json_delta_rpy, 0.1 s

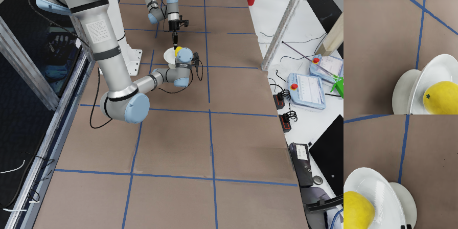R 401 -92 73, -10 64 -77, 11 -76 -64, 5. L 372 79 72, 10 -64 -76, 12 -76 65, 4. Camera 406 -1126 986, -3 57 -82, 100 5 -1

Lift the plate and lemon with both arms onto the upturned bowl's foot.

{"right": {"position": {"x": 0.1, "y": -0.3, "z": -0.8}, "grip": 0.00}, "left": {"grip": 0.00}}
